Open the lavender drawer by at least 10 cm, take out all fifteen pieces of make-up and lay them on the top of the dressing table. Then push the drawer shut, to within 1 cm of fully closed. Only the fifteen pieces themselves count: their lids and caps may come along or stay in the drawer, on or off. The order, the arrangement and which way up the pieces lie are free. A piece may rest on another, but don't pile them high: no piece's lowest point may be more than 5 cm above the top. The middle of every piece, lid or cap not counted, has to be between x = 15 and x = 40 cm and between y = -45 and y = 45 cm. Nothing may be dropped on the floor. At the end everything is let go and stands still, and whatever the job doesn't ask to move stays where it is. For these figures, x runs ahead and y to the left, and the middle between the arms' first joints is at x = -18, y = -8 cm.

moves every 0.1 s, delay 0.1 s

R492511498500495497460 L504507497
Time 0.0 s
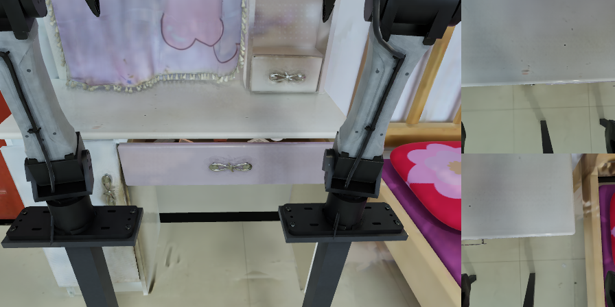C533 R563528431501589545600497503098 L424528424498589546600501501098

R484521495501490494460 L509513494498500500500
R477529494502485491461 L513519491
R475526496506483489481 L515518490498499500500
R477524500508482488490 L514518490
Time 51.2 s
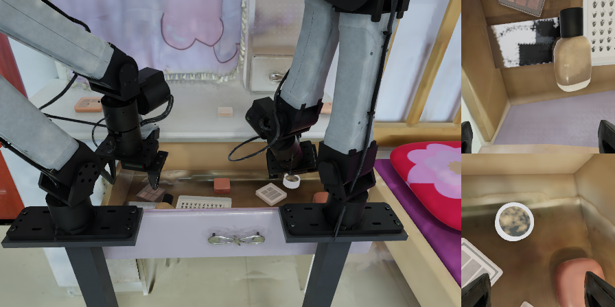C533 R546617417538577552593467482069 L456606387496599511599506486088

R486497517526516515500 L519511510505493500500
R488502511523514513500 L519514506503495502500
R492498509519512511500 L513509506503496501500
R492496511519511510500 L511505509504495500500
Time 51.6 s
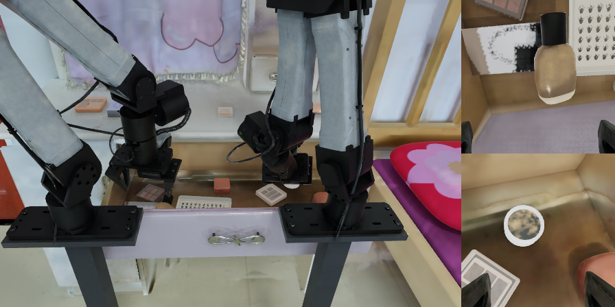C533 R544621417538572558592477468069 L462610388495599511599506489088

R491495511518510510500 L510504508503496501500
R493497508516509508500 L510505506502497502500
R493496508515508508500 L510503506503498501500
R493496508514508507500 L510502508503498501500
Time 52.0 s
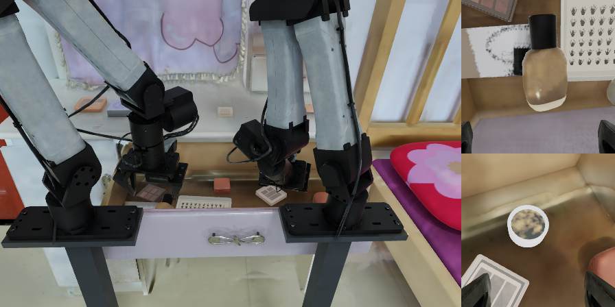C533 R543622417538569562591485461069 L465613388495599511599506491088

R494496508513507507500 L509502507503498501500
R494496507513507507500 L508503506502498502500
R493496508512506506500 L507502506503498502500
R494494508511505505500 L505500506503498502500
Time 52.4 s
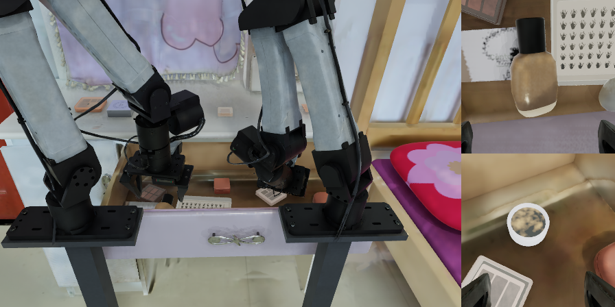C533 R543624416539567563589489456069 L467614388495599511599506491088

R494493509510504505500 L502498506503498502500
R496492509509503504500 L500498506502498502500
R496492508508503503500 L499498505502499502500
R497493507507502502500 L499498504502499502500
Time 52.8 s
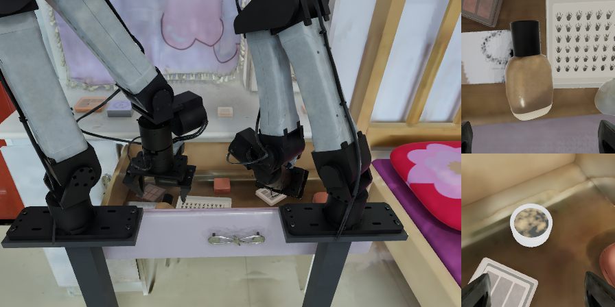C533 R542624417539566565589492454069 L468614389496599512599506491088

R497493506507502502500 L499498503
R497494505505502502500 L499499502
R498496504504501501500
R499498502 L498500498
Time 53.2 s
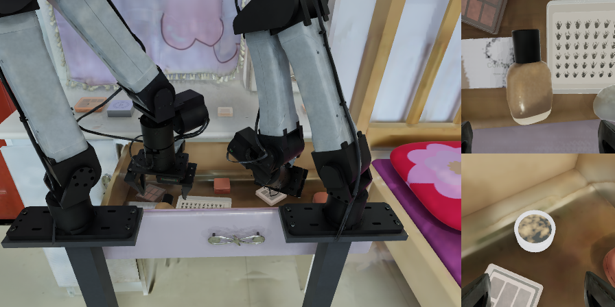C533 R541622418539563567588495453069 L468614391495599514599506492088

R499498502 L498500498
L499500498
hold
hold
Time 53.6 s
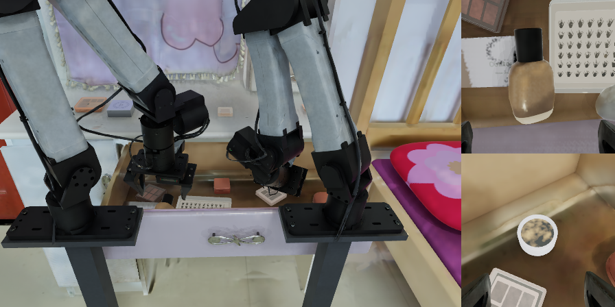C533 R541622419539562568588497452069 L468614390494599514599507492088

hold
hold
R504508508 L500510503497498499488
R507516517 L500520505493497499488
R509521523 L501527506492497498493
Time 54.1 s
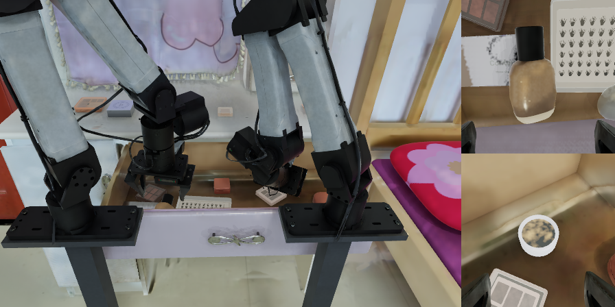C533 R543624420541562567587495451069 L467616390491599510599509494077

R505519526500498502500 L505526508494498496500
R498513526501496504500 L509521509496500494500
R494507520502495504500 L510513508498500493500
R495507515501495504500 L509511506500501494500
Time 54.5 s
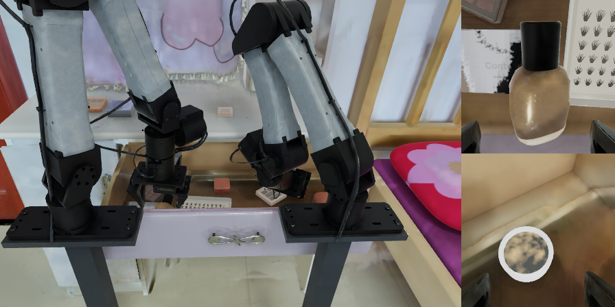C533 R546630427543561566586495449069 L466624391491600503600509497077

R497508512500495503500 L507510503500501495500
R500509510499497502500 L503512500500502497500
R499508510500497502500 L501512498499502497500
R498507509500497503500 L500511498
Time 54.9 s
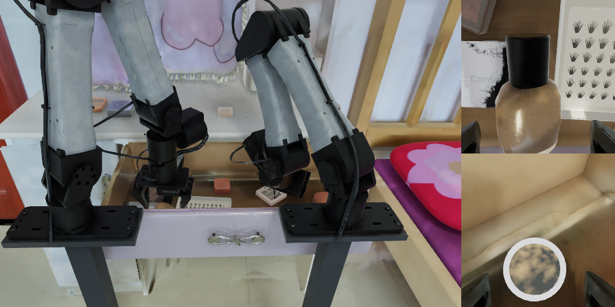C533 R547632430542561567587496450069 L467627392493600504600507497077

R499507508499497503500 L500511497
R500507508499497502500 L499510497
R498506507500497502500 L499509496
R497505504499497502500 L499506497
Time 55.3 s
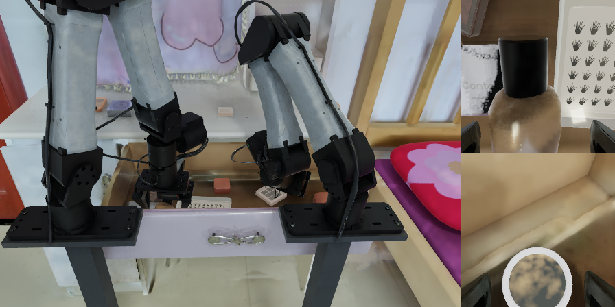C533 R548633432541561567587496451069 L467629392494600504600506497077

R497503503499497502500 L499505497
R497502503500497502500 L499503497
R497501502500498502500 L498503496
R496502502500498502500 L498503495
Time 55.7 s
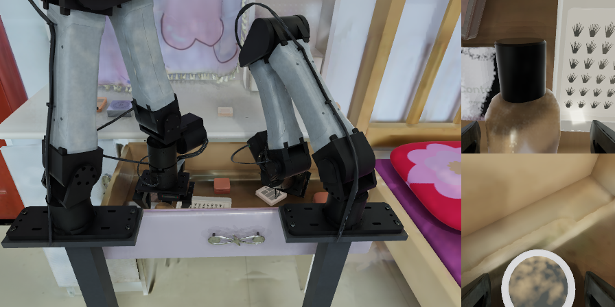C533 R548634432540561568587496452069 L468629392494600505600506497077

R497502501 L498503495
R498501501 L498503496
L499502498
hold
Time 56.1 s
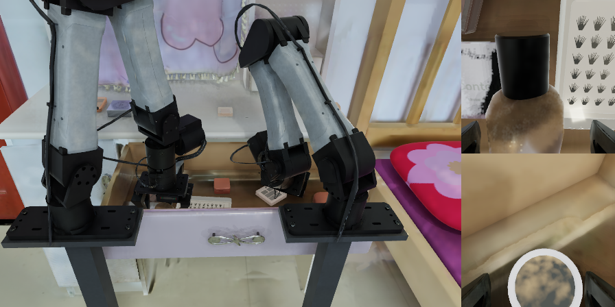C533 R547634432538562568588497453069 L467630391495600503600505496077

hold
hold
hold
hold
R501500499500500500467 L499500499500499501463
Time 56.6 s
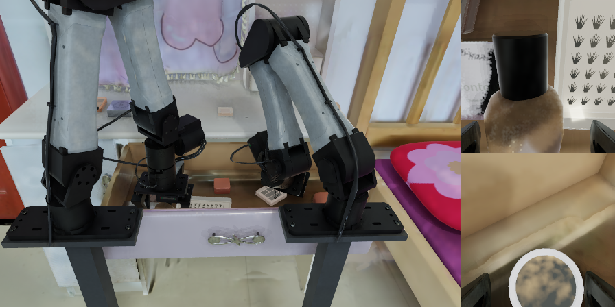C533 R547634432538562568588497453069 L467630391496600503600504495077

R501500499500500500467 L499500499500499501463
R501500499500500500483 L499500499500499501481
R500500499499500500492 L501499501501500500491
R501500499499500500492 L501499501501500500491
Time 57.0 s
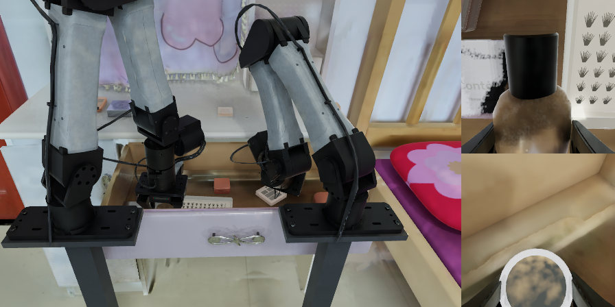C533 R547634432538562568588497453044 L467630391495600503600505495050

R501500499499500500492 L501499501501499500491
R496493491 L501485501
R491486482 L500471502
R487477475 L496455510
R483470475 L491448518
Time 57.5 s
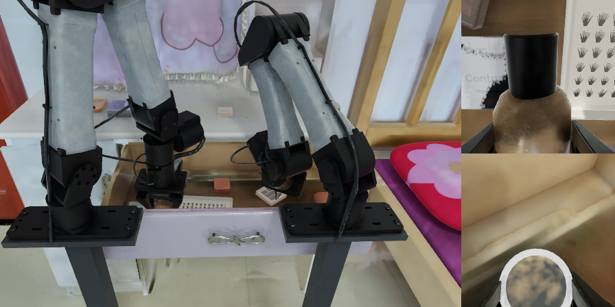C533 R545632428536564568590496456044 L468624392497600505600504496050

R484461482502502500490 L480446526500501501490
R487456487501501498490 L471447529498503503490
R489451493500500496490 L468447530497505504490
R490451494498498494490 L469446531497507503490
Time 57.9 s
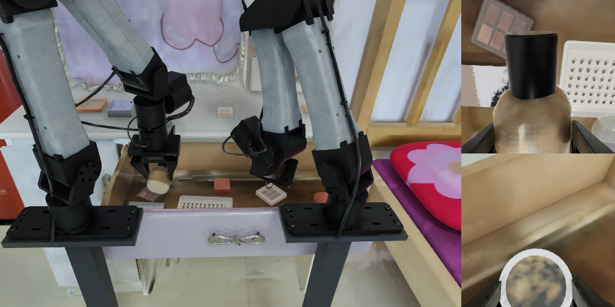C533 R536616426530562572591504459044 L461607405497600508600502503050

R489452496496496493490 L471445532498508502490
R487451498496495492490 L471444532499507501490
R486451499495494491490 L471446532500508501490
R485452500495493491490 L470449533500507501490
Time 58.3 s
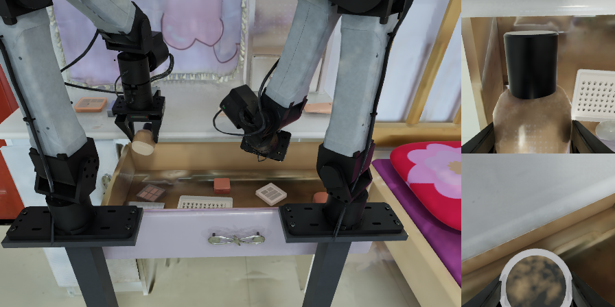C533 R528599428525562575593505465044 L452590419497599510600503502050

R485457504495493491490 L471462527498507500490
R485463508496492492490 L474474521497507500490
R486472509496492493490 L480483513497507500490
R484477515497492495490 L479486515499506499490
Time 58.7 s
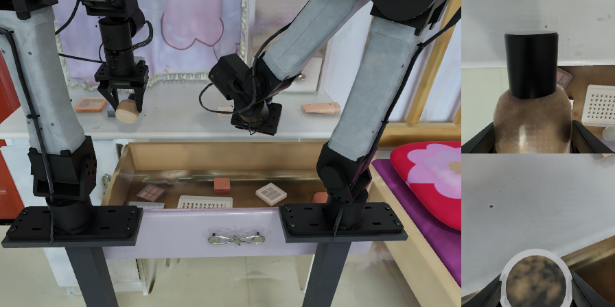C533 R522587431523562575596500471044 L442581428495599509600504501050

R481477522498492497490 L475486521501506499490
R478480529499492498490 L469488526502505499490
R478486532499492498490 L467490528503505499490
R479493533500492499490 L467494527503505499490
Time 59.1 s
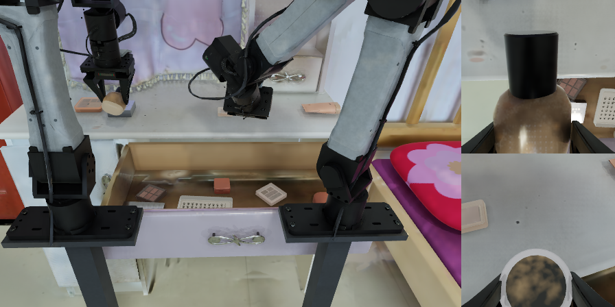C533 R517583439520564575597496478044 L432579434496600508600504501050

R478494535501492500490 L466497526503505499490
R477493538503492502490 L466498526503505499490
R475491540504492503490 L466498527504505499490
R475490541504492503490 L466498528504505499490
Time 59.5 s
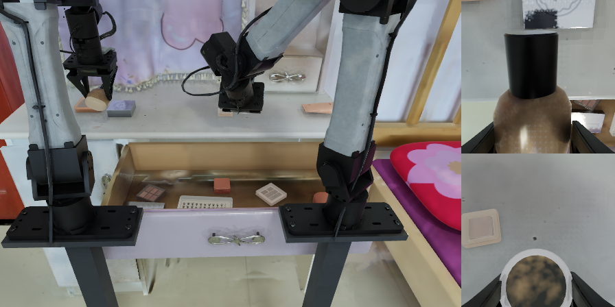C533 R512586449516565574599493484044 L418581442496600508600504501050

R474490542504493503490 L466497529505506499490
R474490542504493503490 L465497529505505499490
R475491541504493503490 L465498528505505499490
R476492540504493503490 L465498528504505499490
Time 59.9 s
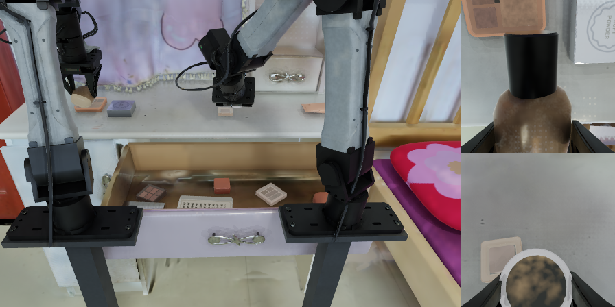C533 R508587459512566574599494489044 L408582448497599510600503501050

R477492541504493503490 L465498527504505499490
R476492541504492503490 L465498527504505498490
R476491541504492503490 L465498525504504498490
R476492540504492503490 L465500525504504498490
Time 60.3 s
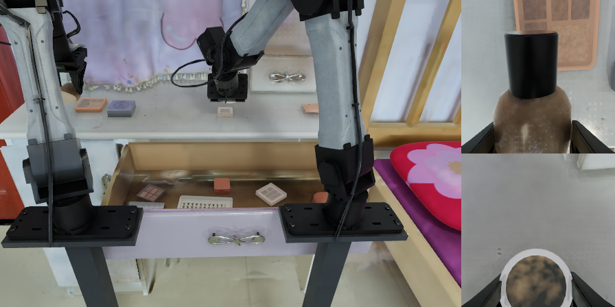C533 R503589471508566575600494495044 L395583456497599512600503500050

R477493540504493503490 L467501524503504499490
R482492529504494503490 L479499517503504499490
R484497524503495503490 L485505513502504498490
R485500521503496503490 L489509510502504498490
